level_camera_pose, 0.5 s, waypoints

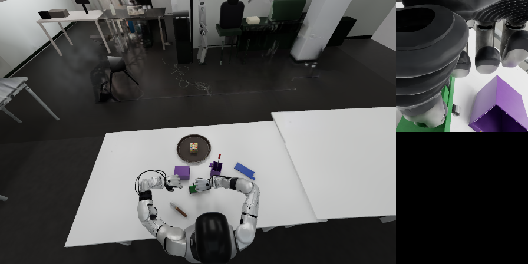R -4 982 382, -17 89 43, 96 5 28, 19, tips -6 -84 129, -7 -116 130, 4 -79 86, 19 -84 84, 33 -87 74. L -146 942 350, 1 100 0, 95 -1 32, 33, tips -13 74 135, -14 120 134, -1 79 85, 14 83 83, 28 83 77. Camera 1062, -1 77 64, 100 2 0
R499745346483589543596505528019t500500500i500500500m500500500r500500500l500500500 L463735337501600500595499532033t500500500i500500500m500500500r500500500l500500500

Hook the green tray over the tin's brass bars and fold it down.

R500749348493599510597504525000 L463735337501600500595499532035t500501500
